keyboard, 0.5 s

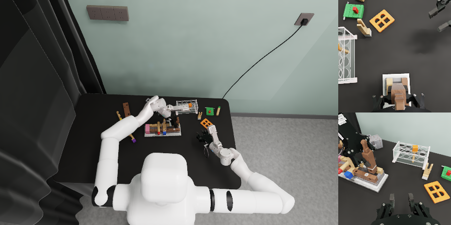R 236 1168 581, -42 42 80, 88 0 47, 29. L 84 1186 667, 50 86 3, 6 0 -100, 23. Camera 1309, 2 85 53, 100 -3 0

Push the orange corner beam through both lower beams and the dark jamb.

L> f8 x2
